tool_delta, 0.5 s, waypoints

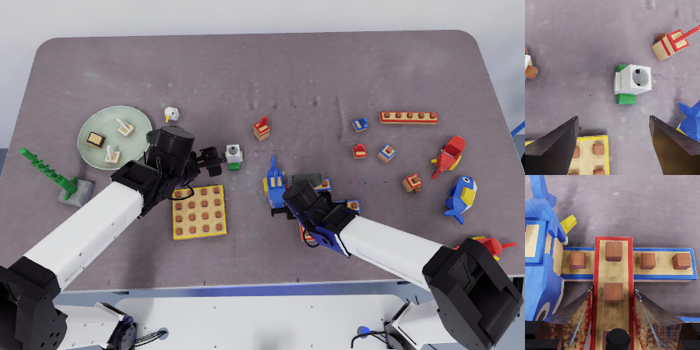R 108 827 307, -7 79 61, 99 1 10, 31. L -128 741 358, 26 79 55, 93 -35 7, 56. Camera 866, 1 91 41, 100 -1 0

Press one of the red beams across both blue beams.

R479503505501491498469 L500500500500500500499
